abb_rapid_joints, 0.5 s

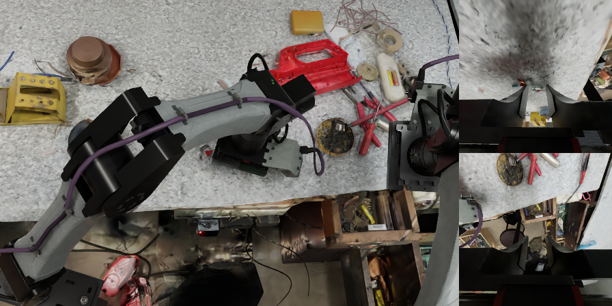R joints -8 89 84 -65 1 -22, 314 -292 178, 35 -7 -94, 22 -96 15, 39. L joints -39 128 99 -62 0 50, 329 1 13, -1 2 -100, -100 -2 1, 41. Camera -2 -3 843, 37 -1 -93, 28 -95 13
T_ROB_R: MoveAbsJ [-8.3,89.0,84.4,-64.7,0.9,-22.4], vmax, fine, tool0;
T_ROB_R: g_MoveTo 39.4;
T_ROB_L: MoveAbsJ [-39.0,128.0,99.2,-62.0,-0.5,49.7], vmax, fine, tool0;
T_ROB_L: g_MoveTo 40.8;

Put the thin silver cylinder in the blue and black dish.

T_ROB_R: g_MoveTo 40.1;
T_ROB_L: MoveAbsJ [-39.1,128.3,99.8,-62.3,-0.3,49.7], vmax, fine, tool0;
T_ROB_L: g_MoveTo 29.9;
